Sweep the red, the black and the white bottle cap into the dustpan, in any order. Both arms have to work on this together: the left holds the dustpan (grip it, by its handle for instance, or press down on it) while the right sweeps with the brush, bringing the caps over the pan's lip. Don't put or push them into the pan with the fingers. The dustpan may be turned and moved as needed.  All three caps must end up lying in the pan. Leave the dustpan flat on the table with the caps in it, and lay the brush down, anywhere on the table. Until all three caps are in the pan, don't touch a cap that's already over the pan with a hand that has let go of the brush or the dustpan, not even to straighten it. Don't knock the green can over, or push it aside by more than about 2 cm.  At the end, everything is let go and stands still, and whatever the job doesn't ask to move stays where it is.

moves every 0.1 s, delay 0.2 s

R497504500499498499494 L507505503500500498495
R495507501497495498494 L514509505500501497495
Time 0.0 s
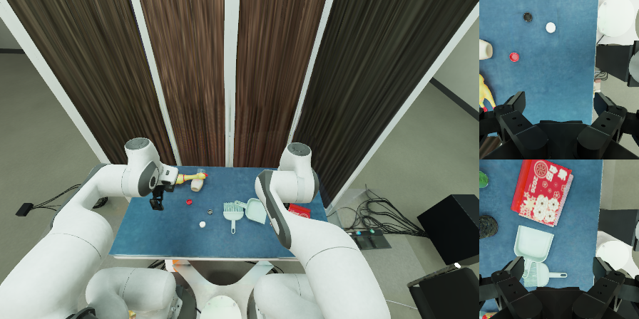C548 R548690359501600504500504400085e547609238 L425693361501600500495500400085e421609243

R491513502497491497491 L524516509500502494492
R489515503498490497495 L529518512500502493495
R489516503499490497500 L530519512499502493500
R489517502500489496494 L529518512499502493495
R489517504501488496494 L529517513500502493495
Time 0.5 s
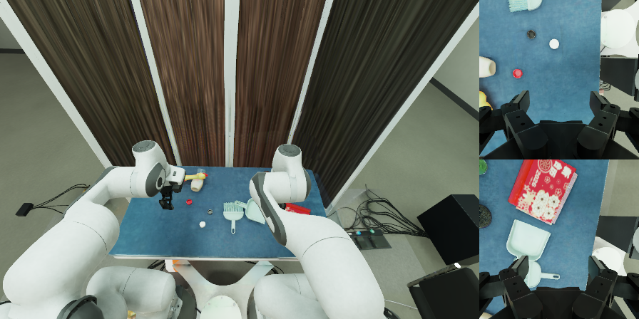C548 R544696360505600500515499401074e548608242 L437701365510599500492500400075e420606250

R487518503501488496500 L530517513500502493500
R492512502501493498500 L520512508499501495500
R493512502501493498495 L520511509499501495495
R491513503501490497495 L523512511500502493495
R486519503502489496500 L532519512499502492500
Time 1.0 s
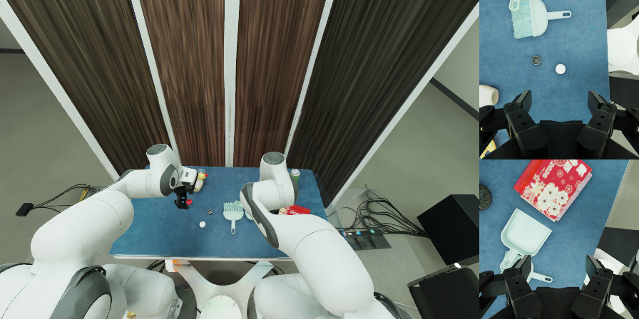C548 R539703361510599503533500406067e549606245 L449708369520598498490500401069e420603262

R491513503501493497500 L521514509499501495500
R494511502501493498495 L519510510499501495495
R491512503502490497495 L524511510500502493495
R486519503502488497500 L532519512499502492500
R491515501501492498500 L522515510499501496500
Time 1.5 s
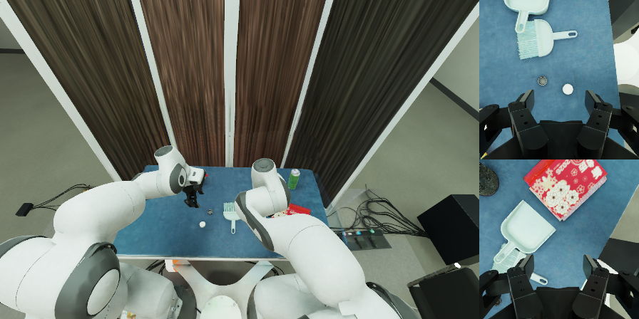C548 R533710362514599508549500413058e549605248 L462715374531595496486501401061e421601273

R493511503501493498494 L519510510499501495495
R491512504502490497494 L523511510499502494495
R486519503503488497500 L531520511499502492500
R491514502502492499500 L522515511500501495500
R493511502502493499495 L520511510500501495500
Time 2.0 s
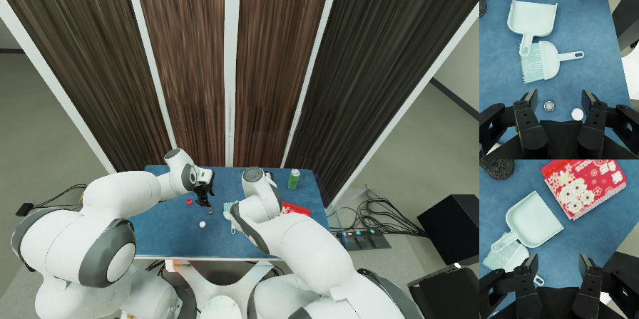C548 R527719363517598513564499423052e548604252 L475724379541591493483500401056e425601286

R490513503502490498495 L523512509499502494500
R486520502503488497500 L532520512498502493500
R491514502502493498500 L522516510499501495500
R493510503502493498495 L520511510499501495500
R491512504503490498495 L522512509499501494500
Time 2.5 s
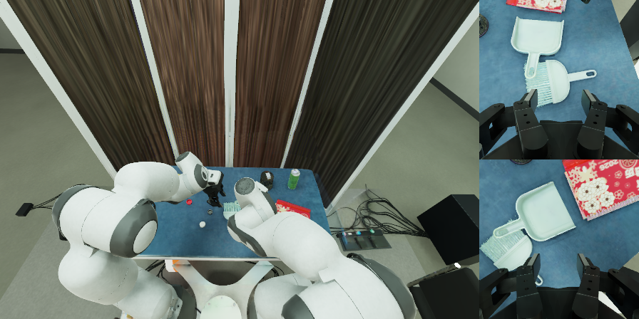C548 R522726363517597520575500434047e546602258 L487732383549587491481500402056e432604300

R487520503503488498500 L530521512498502493500
R492515502502493499500 L521517510499501496500
R493511503502493499500 L519513509500501495500
R490512504503490498500 L522514509500502494500
R486519502504488498500 L529524511498502493500
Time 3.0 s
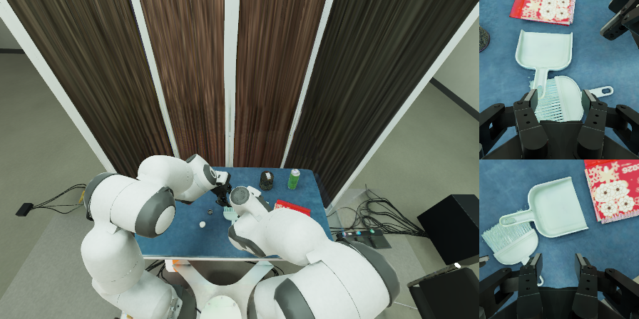C548 R517732365516595526585500448042e543602265 L497738387556582488478501402056e438610312

R492514502502493499500 L520519510498501496500
R490514504503491499500 L518513509499501495500
R485519505504486498500 L520514508499501494500
R485520502504489500500 L519518508499501495500
R488519504503490500500 L511513506
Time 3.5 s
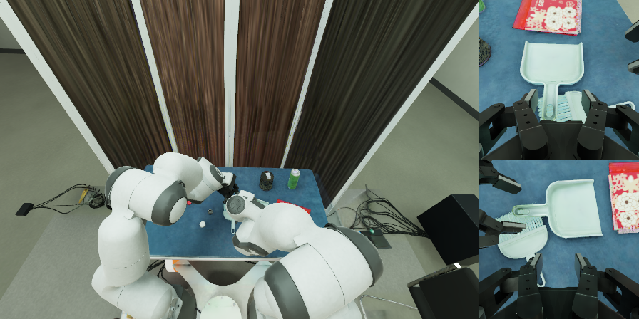C548 R510740365513593535595499468042e540602275 L509747391563576484476500403056e442616321

R486515507505487499500 L503500503
R484518503504488500500e509505541 L502498501
R489517504503490500500e511506538 L501502499
R491512505503492500500
R490509502503494500500
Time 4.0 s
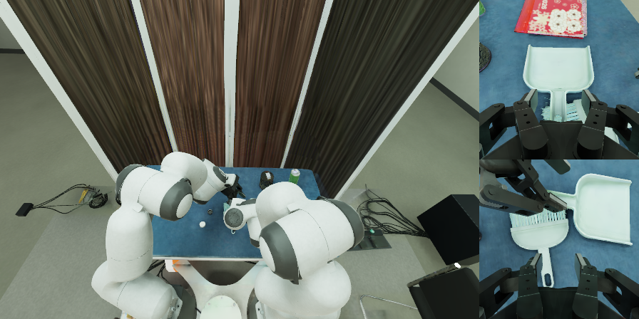C548 R505749367506591542599499486042e540603291 L512751393565575483475500403056e444619326

R494508502502495500500
R495507502502495500500
R494506501501496500500
R495506501501497500500
R494506501501496500500
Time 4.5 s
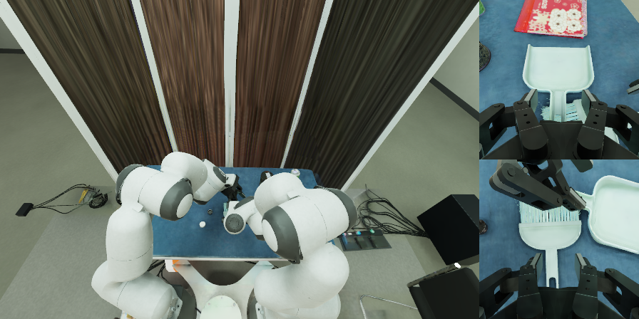C548 R502753367502589545600499496042e541605300 L512751393565575484475500403056e444619326

R495506502502496501500
R497504502
R498501501
hold
hold
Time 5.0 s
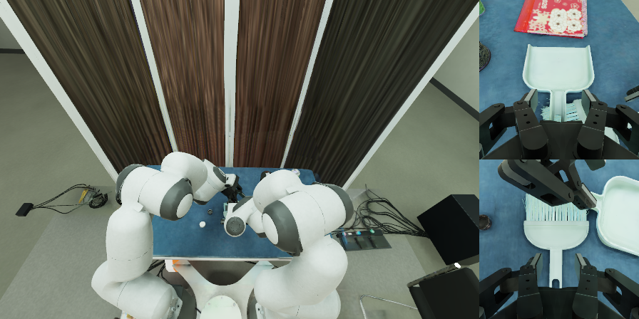C548 R500755367500588547600500500042e542606304 L512751393565575484475500403056e445620326

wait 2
R499504501 L500505501
R499509501 L500509501
R497517500 L500517501
R496522500 L500521501
R497519501 L500518501
R499514501 L500513501
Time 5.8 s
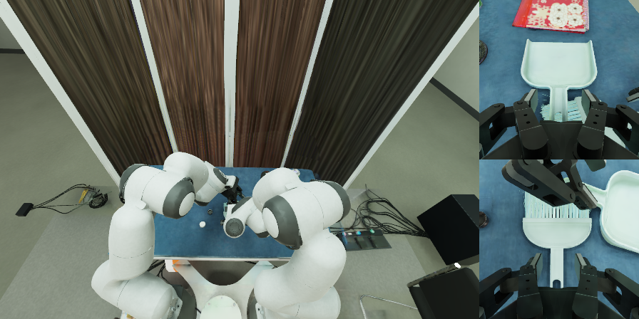C548 R499760367500588547600500500042e543608308 L512757393565575484475500403056e445622329

R500508501 L500505501500500500460
R500505501 L500503501500500500460
R499504501500500500460 L500502500500501500460
R500503501500500500460 L500501500500501500460
R500503500500500500461 L497496500500500500467
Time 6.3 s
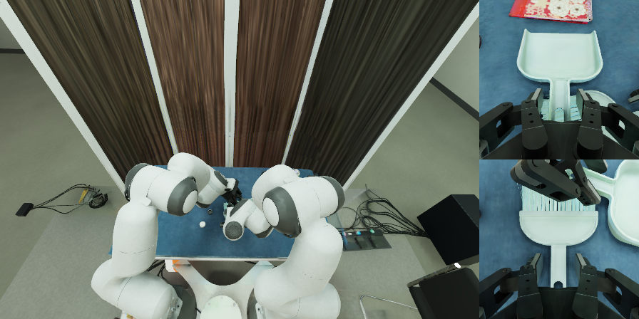C548 R499764367500588547600500500039e544611315 L512761393565574484475500403034e446625331

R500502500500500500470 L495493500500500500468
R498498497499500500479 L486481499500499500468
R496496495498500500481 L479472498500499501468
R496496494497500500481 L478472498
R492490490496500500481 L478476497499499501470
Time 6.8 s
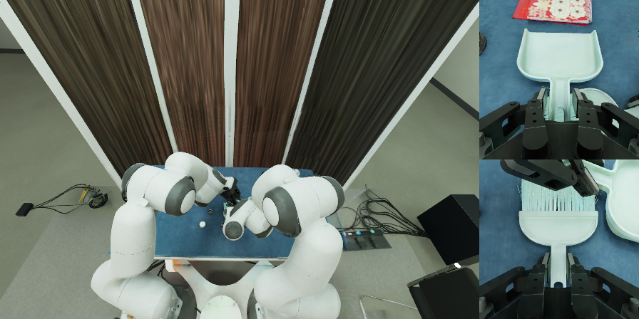C548 R498764366500589546600500500020e543611313 L507755394565575485476501403030e444622329

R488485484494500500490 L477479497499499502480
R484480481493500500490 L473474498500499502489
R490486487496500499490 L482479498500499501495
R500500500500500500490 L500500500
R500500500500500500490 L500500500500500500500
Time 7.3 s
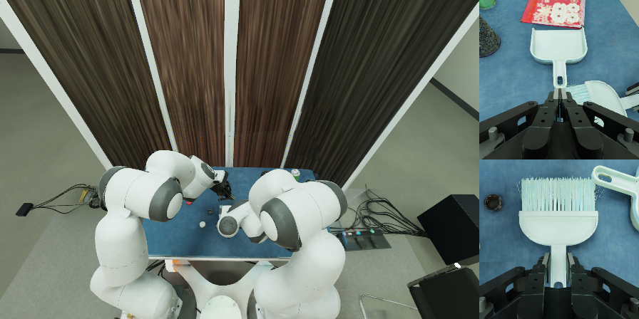C548 R492757360500593538600500500020e541607306 L496742395564576487479501402001e438614321

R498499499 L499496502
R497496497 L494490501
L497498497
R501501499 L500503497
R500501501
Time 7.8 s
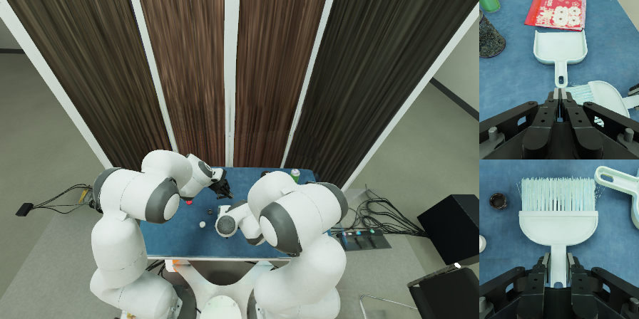C548 R492756360500593538600500501020e540607304 L496742395565575487479502402001e437613319

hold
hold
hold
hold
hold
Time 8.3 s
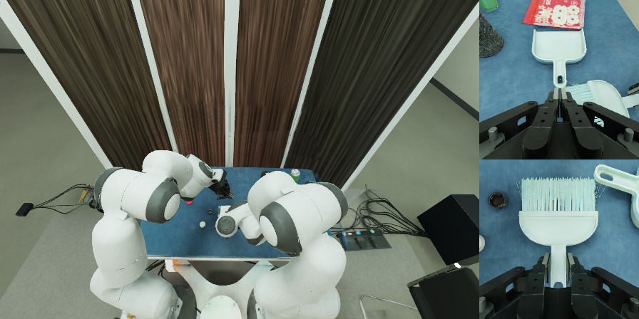C548 R492757360500593538600500500020e540607304 L496742395564575487479502402001e437613319

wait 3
R496498493 L507504499499500500540
R492496486 L514507497499500500540
R486492475502500500490 L525514496499500499540
R484489470503501500490 L531517497500498499539
R484489469503501499490 L531518497500498499531
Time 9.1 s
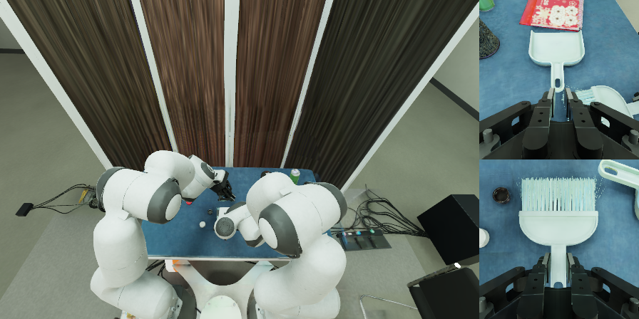C548 R489756355499593538600500501020e538606300 L501744393564575486479500402022e439615321

R485490471 L529519496501498499522
R485490472502500499490 L528521497500499499513
R489493477 L521519498
R494495486 L514517501500499499500
R498498494501501500490 L506516502
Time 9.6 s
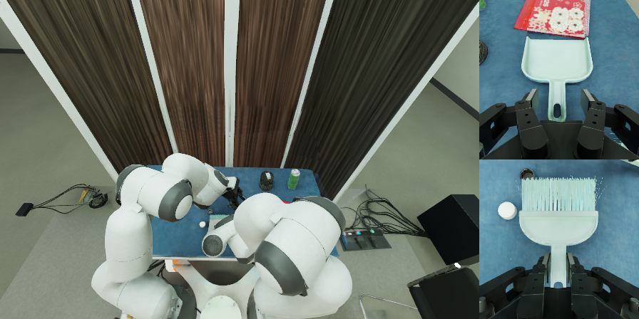C548 R480751340500591542600500501020e534603286 L515755390565575486480499402053e445620326

R500499498 L502515501
R500499498 L503512502
L502504503501499499460
L501503502501500499460
L501503501500500499460
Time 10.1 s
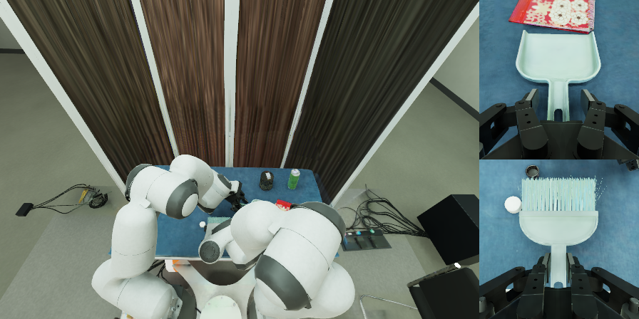C548 R480750339500591542600500500020e533602282 L517760390565575488481500402050e448624329

L501502501500500500460
L502501501500500500468
L501501501500500500468
L501501501500499500468
hold
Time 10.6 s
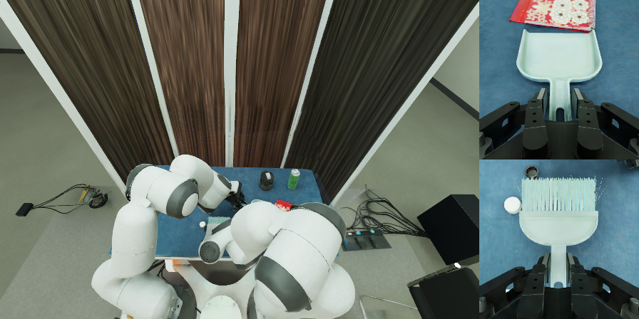C548 R480750339500591543600500500020e533602281 L517760390565575488481500402032e448624330

L495498501
L488494501
L476487500500499501490
L469480499
L469479499500499501490
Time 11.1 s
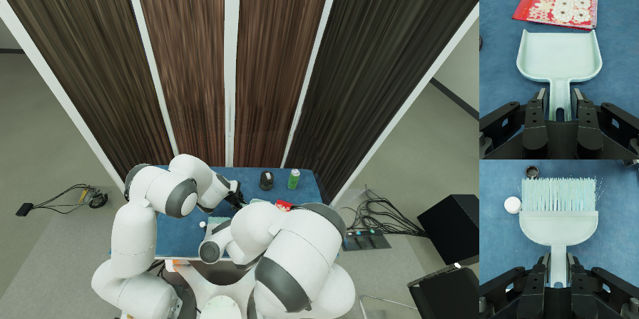C548 R480750339500591542600500500020e533602281 L512759391565575489483500402032e446622328

L469483499500498501490
R499500500 L469485499
L467484498500499501490
R499500500499500500490 L478487499
R498499499497500500490 L478489498499499501490
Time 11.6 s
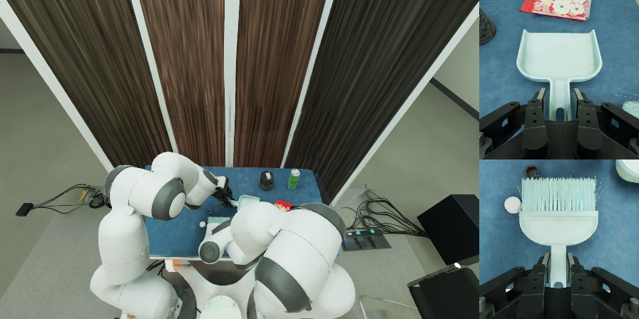C548 R480750338500591542600500500020e533602281 L495750392564576491485501401032e439615322

R497498498496500500490 L475489499499498501490
R497498498496500500490 L464485500500498502490
R499499498 L475488498
R498499498496500500490 L479491498
R497499498495500500490 L475491500500499501490
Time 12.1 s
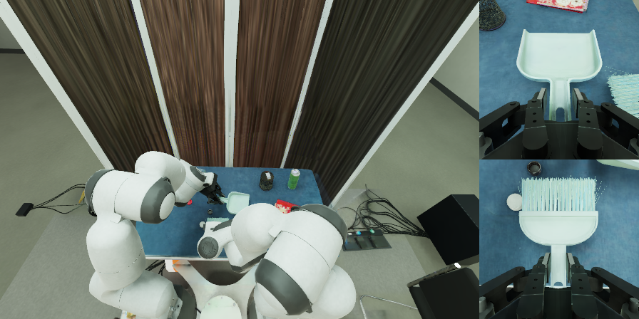C548 R478750338500593538600500500020e533602280 L481745392562578493488501401032e433611316

R495497497494500500490 L463487500500498501490
R497498497496500500490 L475488497
R497499497496500500490 L479492497499499501490
R497499498495500500490 L475493500500498502490
R495499497493500500490 L463489501
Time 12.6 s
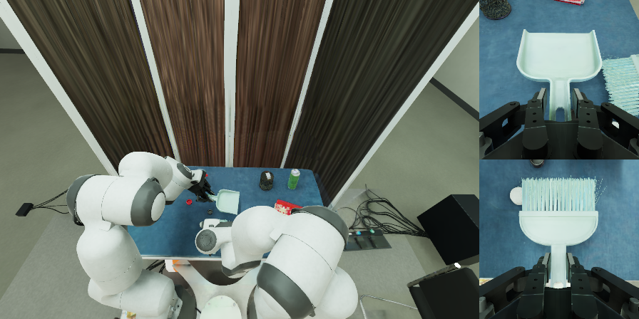C548 R476749337500595531600500500020e534602279 L469741393561579494490500400032e429608312

R497499497495500499490 L475490498
R497499497496500499490 L478493498499499501490
R496499498495500500490 L475494500
R495498498494500500490 L464490500500498501490
R497499498495500499490 L475491499
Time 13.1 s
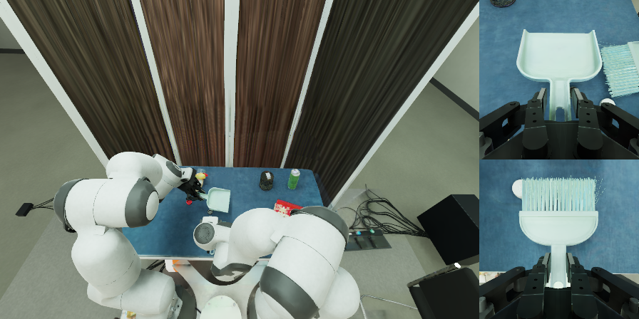C548 R474748335500598522600500500020e535602278 L454738394559581496493500400032e425607309

R497500497495500499490 L478494499500499501490
R496500497494500500490 L475496499
R494499497494500500490 L463493500500498502490
R496499498496500500490 L474493499
R496499498495500500490 L479495500500499501490
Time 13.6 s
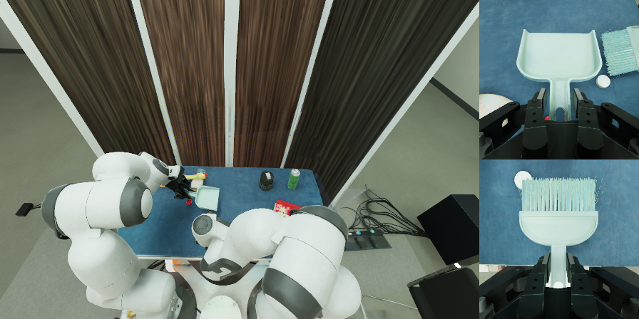C548 R472747334500599513600500500020e535602279 L437735394558582498497500400032e422606307

R497500497494500500490 L475497501
R494499497493500499490 L462496501500498501490
R495499498496500499490 L475496499
R496500498496500500490 L480499500500499501490
R497500497495500500490 L475501501
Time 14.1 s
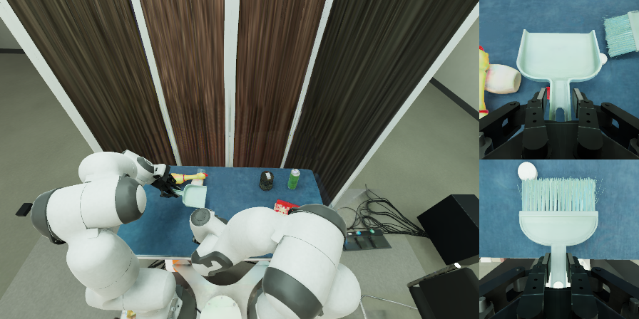C548 R470746333501600505600499500020e535602279 L423733395556583500499501400032e418606307

R496499496493500500490 L462501501500498501490
R496499499496500500490 L474499500
R498500500497500500490 L480502501499499501490
R499502499 L476506502
R498501499498500500490 L463509501500498502490
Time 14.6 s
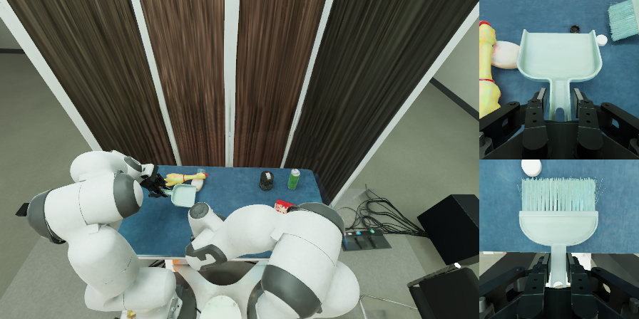C548 R469745332500600499600500500020e534602280 L410734395555584501502501400032e415607309

R498501499 L475504500
L483508500
L481516502499499500490
L473521501
L481513502501499500490
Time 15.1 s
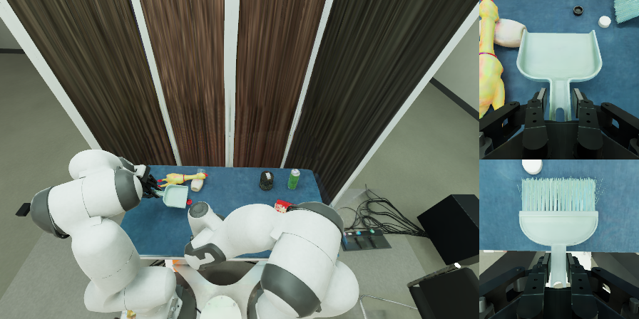C548 R468745332500600497600500500020e534602281 L394741396552585502505500400032e412610315

L493508502
L496510501
L495515500
L495512501
L497506502
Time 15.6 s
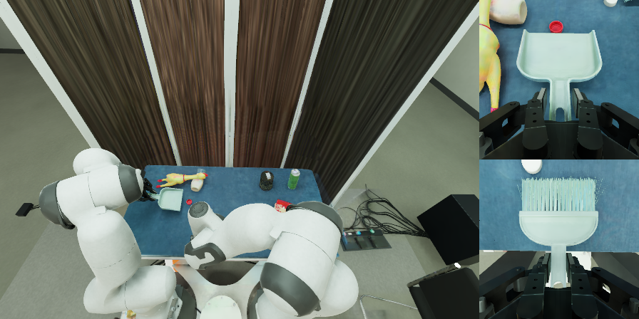C548 R468745332500600497600500500020e534602281 L389748396552585503505500400032e410614321

L498504501500499500490
L497506501
L498504501
L499504501
L500504501
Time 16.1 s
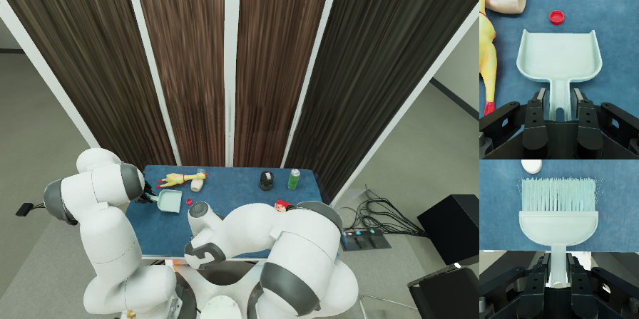C548 R468746332500600497600500500020e534602281 L388751396551586503506500400032e409616324

L501504501
L501502501
hold
hold
hold
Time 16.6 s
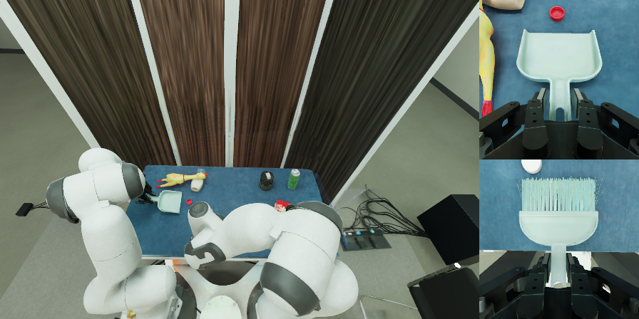C548 R468746332500600497600500500020e534602282 L388752396552586503506500400032e409617325

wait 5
R499503500499499500490 L500502500500500501490
R499507500 L500504500
R499509504 L501505500500501502490
R499508509 L501505500
R504504516500495500490 L500504501
R508501521500490500490 L499502500
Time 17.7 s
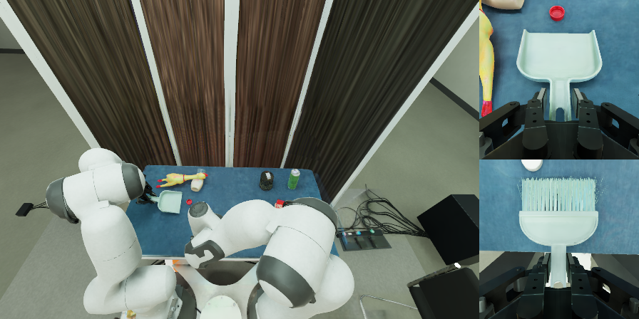C548 R468748333501600496600500501020e533603285 L388753396551586503505501400032e409617325

R513500524500485500490
R515500524500482500490
R514500523500482500490
R513500523500482500490
R511500523500481500490
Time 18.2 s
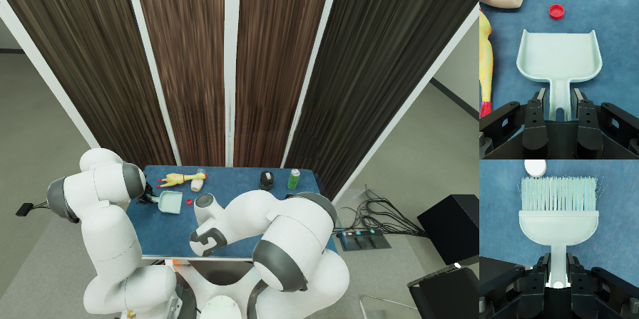C548 R474749344502600496596499529020e532604290 L388754396550586503505501400032e409617325

R510500522500481500490
R506500526500481500490
R503500528500481500490
R496500532499482500490
R493500534500483500490
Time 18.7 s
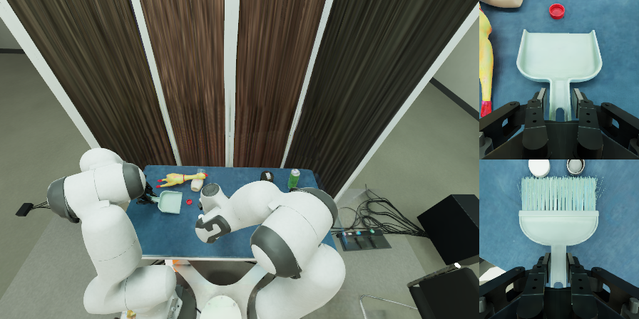C548 R478749357503600498579499561020e533605296 L388754396550586503505500400032e409617325

R493500523500489500490
R492500522500489500490
R490499526500484500490
R490499524500489500490
R489501523499490500490
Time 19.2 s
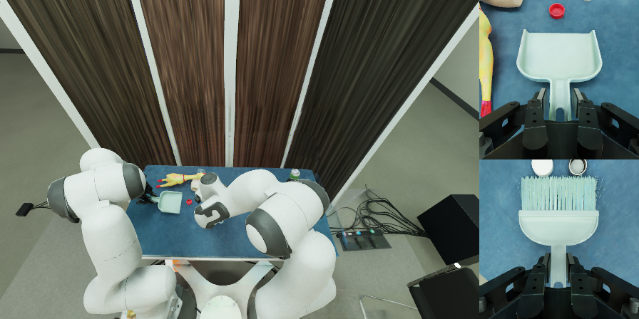C548 R474749371504600499559499581020e531609306 L388754396550586503505500400032e409617326

R485500522500484500490
R486499519500489500490
R487501521499489500490
R483500522500484500490
R480500526500482500490
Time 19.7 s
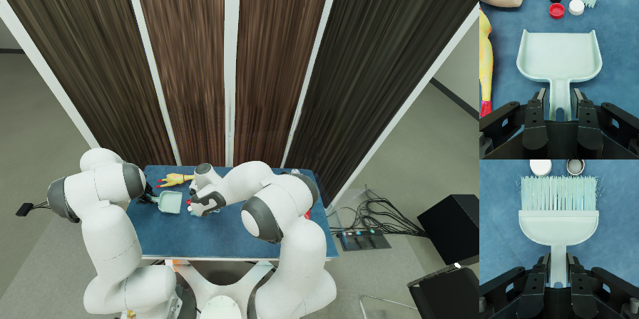C548 R469749382504600499540499592020e528615315 L388754396550586503505500400032e409617326

R485500524499482500490
R488500517499486500490
R487499513500490501490
R487499505500495500490 L502501500
R491499501 L504501500
